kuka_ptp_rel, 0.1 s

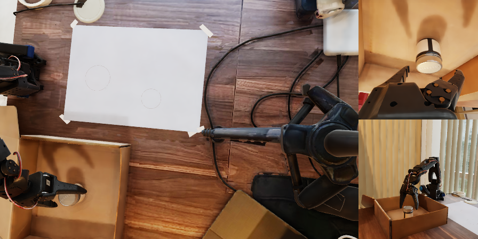R joints 66 7 15 36 94, 121 -254 49, 23 -47 -85, 91 42 0, 66. Camera 430 -85 619, -15 3 -99, 98 10 -15

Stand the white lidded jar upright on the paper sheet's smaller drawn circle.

PTP_REL {A1 -0.31, A2 0.93, A3 -0.28, A4 -0.77, A5 -0.13}
GRIP(59.7)
